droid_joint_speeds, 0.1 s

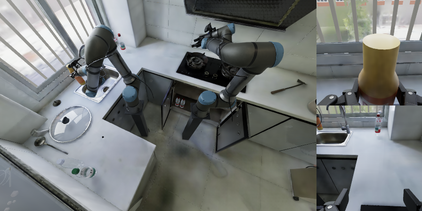R joints -87 -88 -116 -39 142 -56, 506 -202 329, 25 81 -53, 95 -30 -1, 87. L joints 2 -105 -136 33 70 11, 212 879 203, 34 84 -42, 93 -38 0, 57. Camera -562 7 977, 52 7 -85, 8 -100 -3

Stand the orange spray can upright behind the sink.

[0.00, 0.00, 0.00, 0.00, 0.00, 0.00, 0.01, -0.29, -0.67, 0.82, -0.11, 0.26, -0.14, 0.80]
